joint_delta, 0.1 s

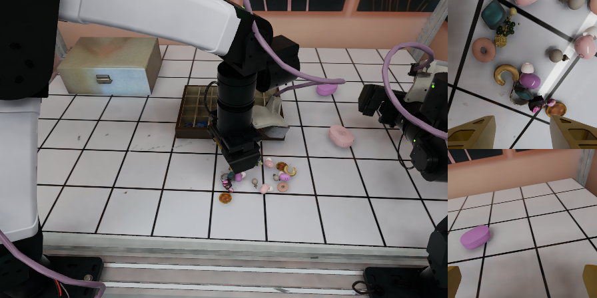R joints -5 90 12 65 2 7, 362 -337 101, 97 -11 -22, -13 -98 -11, 93. L joints -56 114 88 -64 0 7, 212 2 62, -1 1 -100, -89 -46 0, 36. Camera -151 4 468, 69 3 -72, 3 -100 -1

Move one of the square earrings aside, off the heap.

L497484472525498488501
